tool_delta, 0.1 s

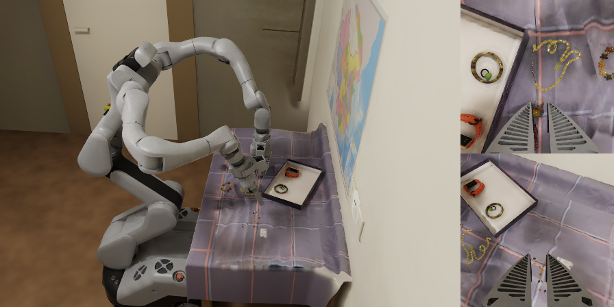R 123 1138 1319, 39 91 12, 31 0 -95, 29. L 145 1221 1613, 0 100 0, -99 0 11, 27. Camera 1255, 0 56 83, 100 0 0

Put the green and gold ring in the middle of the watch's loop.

R500500500500500500501 L500500507500500500501
